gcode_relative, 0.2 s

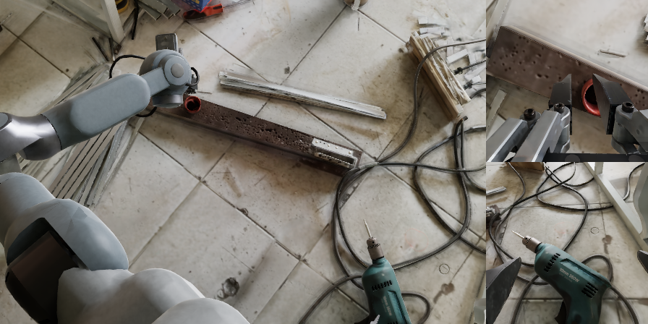R 301 -205 229, 80 14 -58, 16 -99 -3, 101. L 370 500 91, 18 18 -97, 77 -64 2, 20. Camera 110 35 1441, 17 17 -97, 70 -71 0

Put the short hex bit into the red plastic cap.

T2 G91 G1 X-11.5 Y25.3 Z-6.1 A2.6 B-1.9 C-3.9 S19.0
